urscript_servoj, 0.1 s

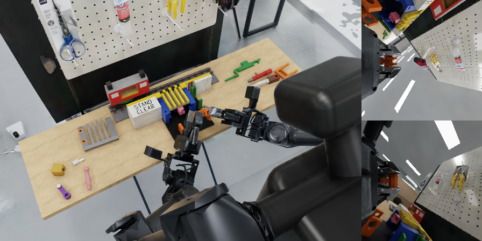R joints -18 -28 57 -71 -93 -11 62, 426 -23 242, 38 79 48, 71 9 -70, 43. L joints -22 29 -79 -78 110 -44 -55, 426 28 249, 61 -60 52, -70 -10 71, 35. Camera -75 335 1080, 50 -26 -83, -45 -89 0
servoj([-0.3157, -0.4819, 0.9965, -1.2359, -1.6219, -0.1855, 1.0778]) # right
rq_move(152) # right
servoj([-0.3798, 0.5067, -1.3728, -1.3668, 1.9272, -0.7625, -0.9635]) # left
rq_move(172) # left

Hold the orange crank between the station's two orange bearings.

rq_move(255) # right
servoj([-0.3867, 0.5039, -1.3740, -1.3652, 1.9244, -0.7592, -0.9622]) # left
rq_move(169) # left
